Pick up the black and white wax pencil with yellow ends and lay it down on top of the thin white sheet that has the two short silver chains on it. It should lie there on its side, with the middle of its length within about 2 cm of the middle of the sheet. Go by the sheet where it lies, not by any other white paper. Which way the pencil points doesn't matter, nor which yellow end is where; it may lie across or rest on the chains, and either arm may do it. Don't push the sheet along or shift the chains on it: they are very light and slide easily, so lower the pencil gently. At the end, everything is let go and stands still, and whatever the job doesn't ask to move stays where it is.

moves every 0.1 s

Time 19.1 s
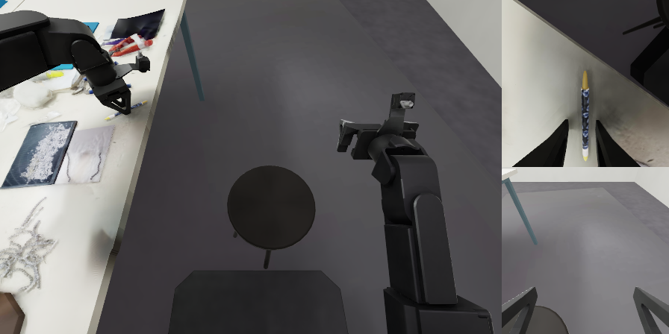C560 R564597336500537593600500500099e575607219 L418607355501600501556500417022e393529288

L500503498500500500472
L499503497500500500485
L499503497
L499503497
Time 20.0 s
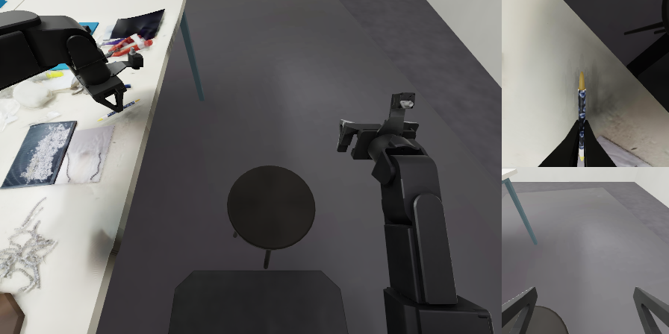C560 R564597336500537593600500500099e575607219 L415603350498600499571501430004e389527284

L494477480502484497496
L497482479502485498496e481484478
L496488475501485498496e482484478
L492490474501485500496
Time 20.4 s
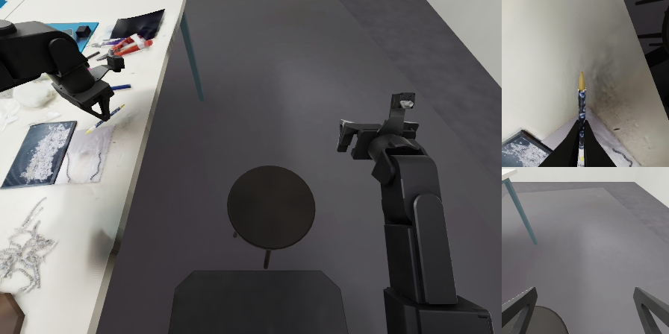C560 R564597336500537593600500500099e575607219 L412601341498600498587500451004e382524275

L493484480503484498496
L494486479502484498496
L494491478502484498496
L495495476502484498496
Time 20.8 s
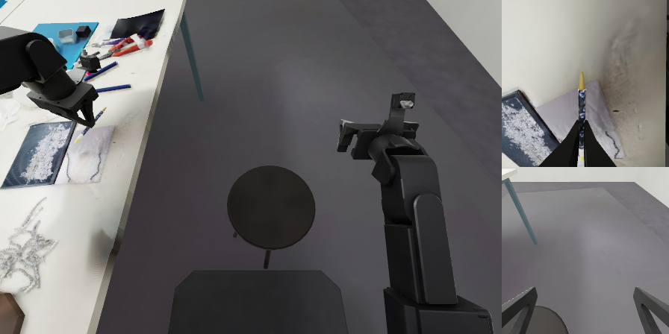C560 R564597336500537593600500500099e575607219 L407598333498600500597502474004e377522267

L495499476501485498496e490491482
L497499480501488498496e492491486
L496498484500491500496
L499491495502494498496
